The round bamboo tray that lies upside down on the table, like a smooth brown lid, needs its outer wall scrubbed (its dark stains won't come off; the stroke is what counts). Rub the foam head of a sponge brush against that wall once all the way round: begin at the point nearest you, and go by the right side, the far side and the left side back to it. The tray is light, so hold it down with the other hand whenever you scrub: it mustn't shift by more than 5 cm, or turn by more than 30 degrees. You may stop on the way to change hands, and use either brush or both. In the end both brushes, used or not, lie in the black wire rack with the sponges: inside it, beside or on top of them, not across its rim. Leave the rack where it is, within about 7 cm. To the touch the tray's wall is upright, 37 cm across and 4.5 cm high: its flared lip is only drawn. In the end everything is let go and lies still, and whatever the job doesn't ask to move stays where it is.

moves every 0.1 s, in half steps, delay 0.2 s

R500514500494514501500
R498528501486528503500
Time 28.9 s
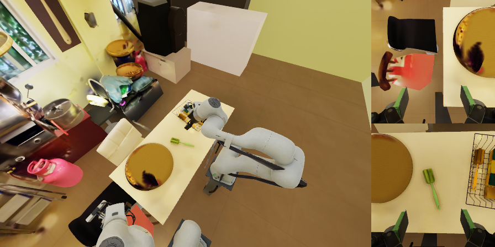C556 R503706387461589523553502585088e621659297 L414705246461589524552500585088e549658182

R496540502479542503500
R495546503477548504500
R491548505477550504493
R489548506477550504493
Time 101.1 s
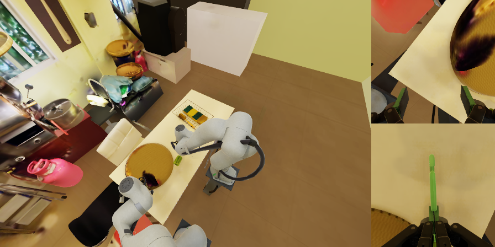C556 R494781369505600494590493458001e558633325 L433752275500600500483500599088e505634195

R521466596502468499500
R517470577501476497500
R518472579501476497500
R520472582503472496500
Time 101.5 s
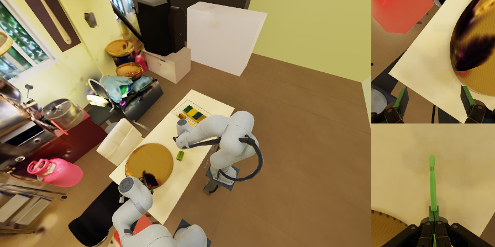C556 R496779378504600495595495468001e559633326 L433752275500600500483500599088e505634195

R523472595501468497500
R519478576500476496500
R521482580498476496500
R519484585497472495500
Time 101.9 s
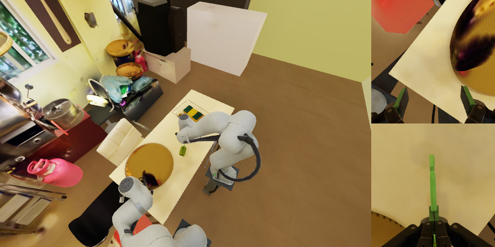C556 R499774390502600497598497481001e560632328 L433752275500600500483500599088e505634195

R522486598497468495500
R517492580497476495500
R517498584495476496500
R520500590495474496500
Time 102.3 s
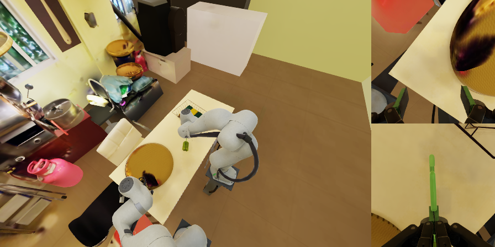C556 R501771399502600498600498492001e560632330 L433752275500600500483500599088e505634195

R522498602495470496500
R519502585495478496500
R521502589496476493500
R523504592496472493500
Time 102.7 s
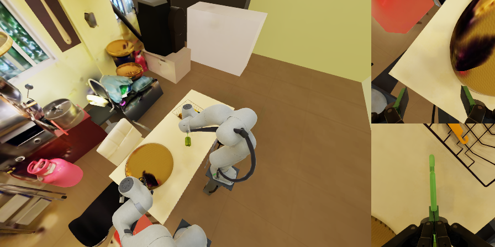C556 R503769410501600499600499504001e560633335 L433752275500600500483500599088e505634195

R527500604497470495500
R524504585497478495500
R527506590496476493500
R530506596496472493500
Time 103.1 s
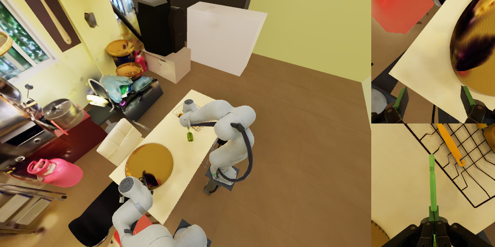C556 R505767420500600499599500516001e559633341 L433752275500600500483500599088e505634195

R532504608498470492500
R529508589498478492500
R530510593498478492500
R532512596496474493500
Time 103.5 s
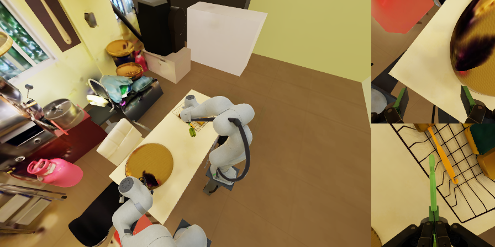C556 R507766431499600500596501528001e559635347 L433752275500600500483500599088e505634195

R536510608498470492500
R533512589498476492500
R533514594498476492500
R535514597498474492500
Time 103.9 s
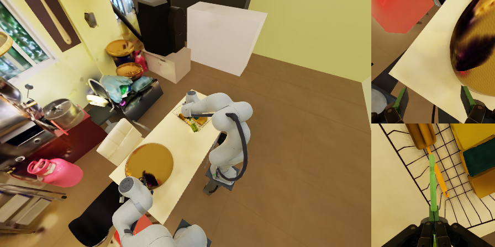C556 R509765442498600500592502540001e559636354 L433752275500600500483500599088e505634195

R540512610498470492500
R538514591497478490500
R540518594497478490500
R541518599497474490500
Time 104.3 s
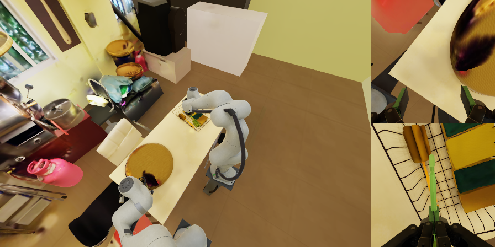C556 R511763453497600501586502551001e559639360 L433752275500600500483500599088e505634195

R542518605497472490500
R539518592497478490500
R540520585497480490500e489540563
R539522575499482489500e488538557
